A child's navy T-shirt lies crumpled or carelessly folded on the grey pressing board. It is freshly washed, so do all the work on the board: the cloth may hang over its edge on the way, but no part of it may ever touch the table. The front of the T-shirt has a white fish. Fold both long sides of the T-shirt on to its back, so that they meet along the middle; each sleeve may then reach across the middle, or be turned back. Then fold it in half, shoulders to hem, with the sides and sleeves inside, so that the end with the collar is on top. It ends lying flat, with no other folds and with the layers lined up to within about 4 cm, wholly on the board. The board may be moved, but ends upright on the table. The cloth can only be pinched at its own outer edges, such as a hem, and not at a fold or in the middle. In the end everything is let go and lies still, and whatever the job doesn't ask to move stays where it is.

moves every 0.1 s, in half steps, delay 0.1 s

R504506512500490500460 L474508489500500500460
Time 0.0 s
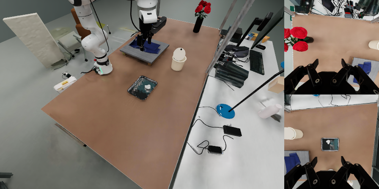C554 R503605413498600503446501416089e407548480 L656599649500600497460497408088e550549705

R508512526500480500460 L447518480498502499460
R511518537500470500460 L421526469499502497460
R507520535500474500460 L424520471498502496461
R506522536498472499470 L416518473498500496471
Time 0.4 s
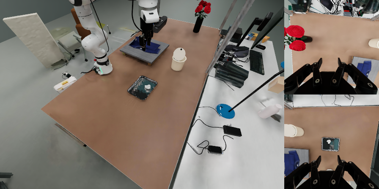C554 R505606417498600503454501411055e408548480 L650603645499600498458497409054e546548706

R506524536499470497481 L412520475496500495482
R505524543498466496491 L405526471496498495492
R500518535498472496500 L420522478496498495500
R498518538498470496500 L417524476497498493500
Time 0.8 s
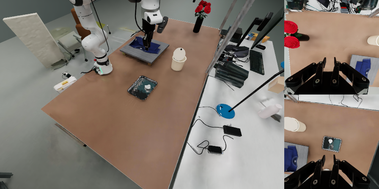C554 R507609422497600503467502406035e408548481 L639606641500600497457498410035e538546709

R497518540498468496500 L415524475497498493500
R499520544498464496500 L406528469496500495500
R498518538498472496500 L423522477
R498518538498470496500 L420522478496498495500
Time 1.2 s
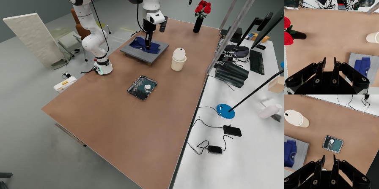C554 R509612427497600503481502402035e407547482 L628609637501600497455498411035e531546711

R498520538498468496500 L418524477496498495500
R498522543498464496500 L410526471496498495500
R497518536498472496500 L424522475496498495500
R498518538498472496500 L424522475496498495500
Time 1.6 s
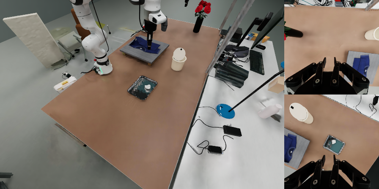C554 R510614432497600503495502400035e406547483 L617613633502600497455498411035e524546714

R498518538498470496500 L419522475494500494500
R500520542498466496500 L413526471494500494500
R497516536498470496500 L427520477496498495500
R497518536498470496500 L425520478497498493500
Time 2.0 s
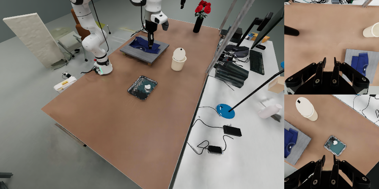C554 R512617437497600502509503400035e405547484 L606616628503600496453498412035e519546717

R499518537498468496500 L421522476496498495500
R499520541498466496500 L413526471494500494500
R498516534498472496500 L428520476496498495500
R497516536498470496500 L426520476496498495500
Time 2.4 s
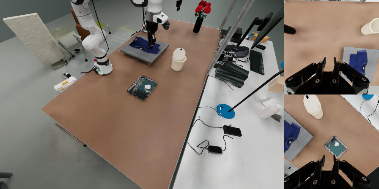C554 R513619442497600502523503403035e405547485 L595620624504600496452498412035e514547719

R499518537498468496500 L424522475496498495500
R499520541499464495500 L415524470494500494500
R498516534498472496500 L430520477494498494500
R497516536498472496500 L428520476494498494500
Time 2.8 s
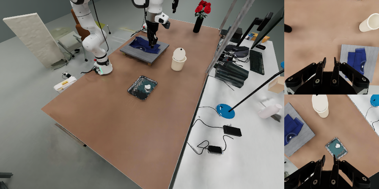C554 R514622447497600502536503407035e405547486 L584623620505600496451499413035e510548721

R499516537499470495500 L424522475496498495500
R500518539499464495500 L415524470496498495500
R497516533499472495500 L431520475496498495500
R497516536499470495500 L429520474496500495500
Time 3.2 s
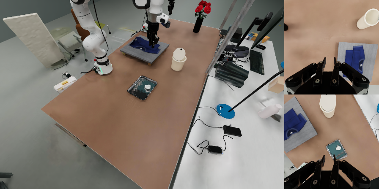C554 R516625452497600502549503413035e404547487 L573627616506600495450499413035e507549723

R499516537499468495500 L428520473493500496500
R500518542499466495500 L418524469493500496500
R497514536498472496500 L433520476495498497500
R497516536498472496500 L430520477496498495500
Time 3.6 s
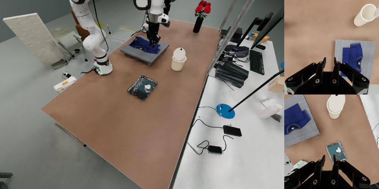C554 R517627457497600501561503421035e404547487 L563630612507600494449499414035e505549724

R499516537499468495500 L428520473496498495500
R501518538499464495500 L417524467496498495500
R499514532499472495500 L432520473495498497500
R498516534499472495500 L430520472495498497500
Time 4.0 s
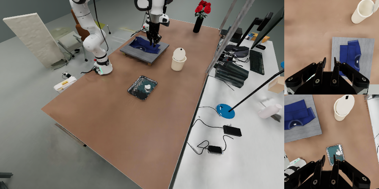C554 R518629462498600501570502429035e404547488 L554633608508599494448500415035e504550724

R500516535499470495500 L429522471495498497500
R502518539499466495500 L418526465495500497500
R499516532498472496500 L431522470
R501516533499470497500 L428524468
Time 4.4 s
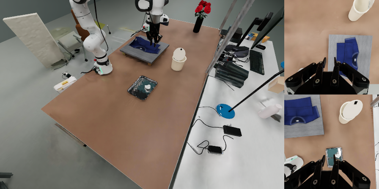C554 R520632468498600501580502440035e405547488 L542637604510599493447500415035e503550724

R503518534499468497500 L426526465496498500500
R505520538500464496500 L417528459496500500500
R505518531500472496500 L430522465
R506520532499470497500 L427522463
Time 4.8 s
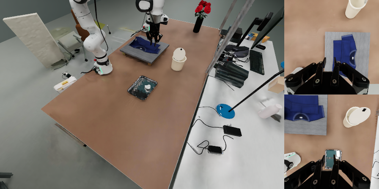C554 R520634473498600500588502453035e405547489 L531641601512599492446500416035e503550723

R507522535501468498500 L421520460496500500500
R511524539501466498500 L411522454
R508520533502472497500 L426516460
R510522534502472497500 L429516459498500499500
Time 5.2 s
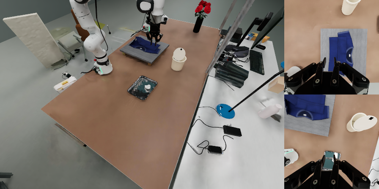C554 R522636478498600500594502465035e406547489 L520645597512599491445499416035e503550720

R509522536502468497500 L428518457
R510522541504466498500 L422520451498500496500
R507520535504472498500 L435516456
R509520536504472498500 L433516455
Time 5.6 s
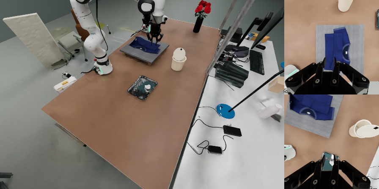C554 R523639482498600501598502479035e407547489 L509648593513599491444500417035e505549715

R510520538504470498500 L430518453497500498500
R511522544504466498500 L419520449
R510520538504472498500 L431516456
R510520538505472499500 L427516454496502502500
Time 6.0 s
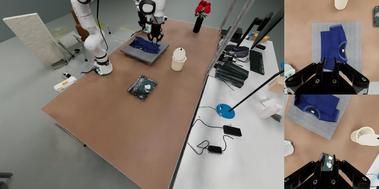C554 R524641487497600501600503493035e409548490 L499652589516598490443501418035e510548708

R511520539505470499500 L424516452
R514520543505466499500 L414518448
R512516538505472499500 L422514455498500508500
R514516539505472499500 L416516454500500512500
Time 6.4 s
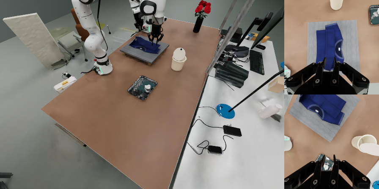C554 R525644492496600501600504507035e411548490 L490655584520597487442501419035e520549697

R516516540505470499500 L414520457503500511500
R517516545505466499500 L406526458505500508500
R518512539505472499500 L422522467504498505500
R520514540505472499500 L423524465
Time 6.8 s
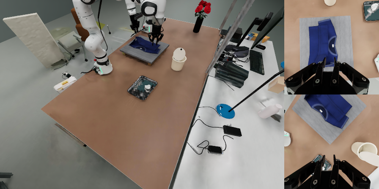C554 R526647497496600502598504521035e413549490 L478658579516598487440499420035e531553682

R520514540505470499500 L425522462503498499500
R522516546505466499500 L419522456
R518512539505472499500 L432518462
R521516547505464499500 L456510471
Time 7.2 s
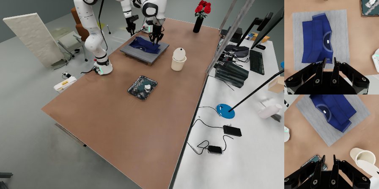C554 R528650502495600502594504534035e416549491 L467662576515598488440499420035e532558671

R524520554505456499500 L481504477
R526526565507450500500 L497496482
R529530571507446500500 L503492483498498496500
R531532572507444500500 L503492488497498493500
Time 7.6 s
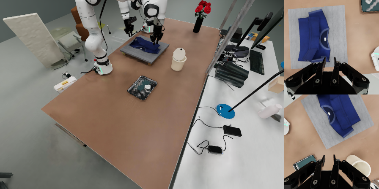C554 R529653511494600503584504554035e420550491 L464663574514598489440500420035e531561667

R532532571505442499500 L503492490497498493500
R533532569504442500500 L500494493
R533532566504442500500 L499496495
R528522547503458499500
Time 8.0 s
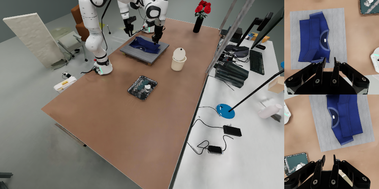C554 R532658521492600504566503575035e426553492 L465662573517598488440500420035e531561666

R526520542503462499500
R526518539503464499500
R524516538503464499500
R519512530501472498500
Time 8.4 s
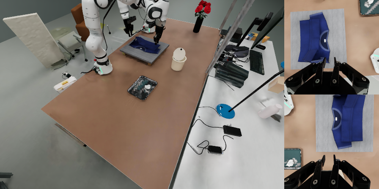C554 R534661527490599504552502586035e431555493 L465662573517598488441500419035e531562666

R520510526501476498500
R517508522501478498500
R517508522501480498500
R515508521501480498500
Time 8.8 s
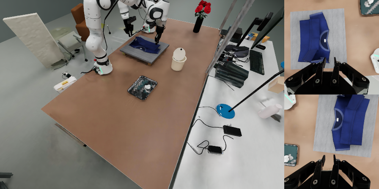C554 R535663530490599504544501590035e434556494 L465662573517598488441500419035e531562666

R515508521501480498500
R514508520501482498500
R514508520501482498500
R512506514501486498500
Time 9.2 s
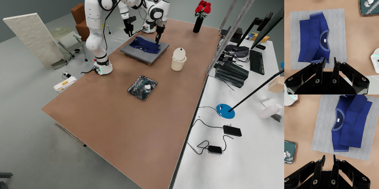C554 R536664533489599503536501593035e436557494 L465662573517598488441500419035e531562666

R511502509501490498500
R510500506501494498500
R510498503
R508498502
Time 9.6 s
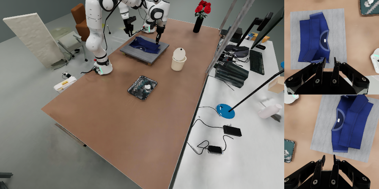C554 R537665534489599503534500594035e437558494 L465662573517598488441500419035e531562666

R508500502
R505500503
R505500503
hold
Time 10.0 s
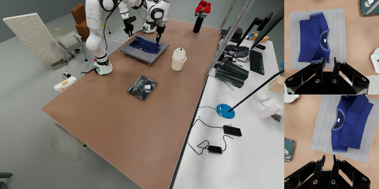C554 R537665534490599503532500595035e437558494 L465662573517598488441500419035e531562666

hold
hold
hold
hold
R497530505498496496500 L518514513505500508472
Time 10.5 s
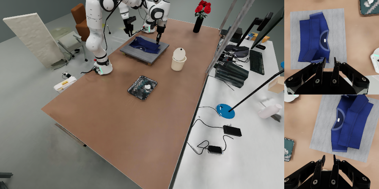C554 R538665535490599503532500595035e437558495 L465662573517598488441500420035e531562666

R496558511497494493500 L533530522509498512472
R490584517496492491500 L545542534512498519475
R482598517496490491500 L553554539514500523486
R478602517497490489500 L555556545516502524500
